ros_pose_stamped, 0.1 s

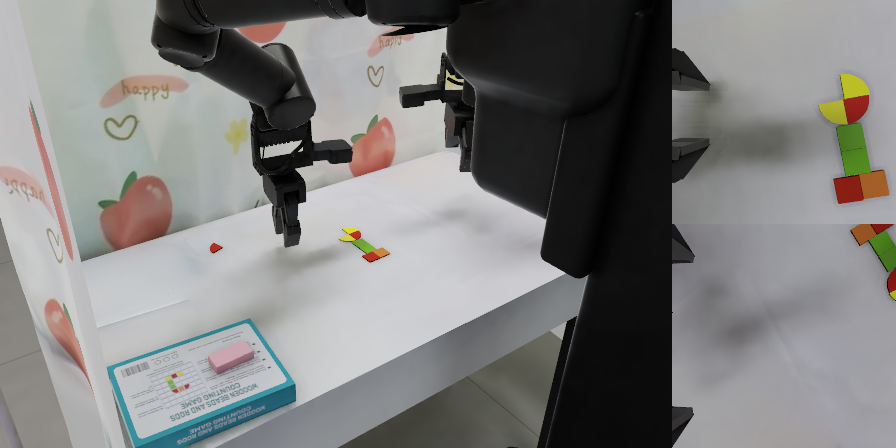R 334 -233 112, 0 1 -100, 86 -51 0, 106. L 403 131 48, 0 -1 -100, -98 21 0, 41. Camera -466 644 674, 69 -50 -52, -59 -81 0
right_pose: {position: {x: 0.3336, y: -0.2335, z: 0.1117}, orientation: {x: -0.868, y: -0.496, z: -0.002, w: 0.002}}
right_gripper: {position: 0.1058}
left_pose: {position: {x: 0.4026, y: 0.1314, z: 0.0479}, orientation: {x: 0.629, y: -0.777, z: 0.002, w: 0.004}}
left_gripper: {position: 0.0411}

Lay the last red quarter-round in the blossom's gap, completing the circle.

right_pose: {position: {x: 0.3336, y: -0.2336, z: 0.1118}, orientation: {x: -0.868, y: -0.497, z: -0.001, w: 0.002}}
right_gripper: {position: 0.1056}
left_pose: {position: {x: 0.4255, y: 0.1579, z: 0.0469}, orientation: {x: 0.616, y: -0.788, z: 0.001, w: 0.000}}
left_gripper: {position: 0.0417}
